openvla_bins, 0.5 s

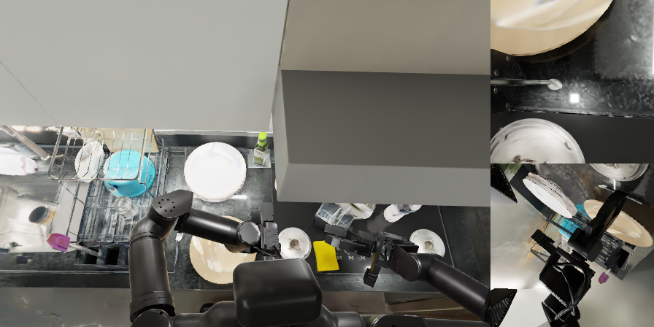R 251 223 1076, -95 -25 19, -23 12 -97, 98. L 74 332 1247, -1 43 90, 100 -2 1, 6. Camera 1279, 1 -43 -90

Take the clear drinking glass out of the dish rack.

128 128 128 128 128 128 242 127 127 129 130 126 127 52
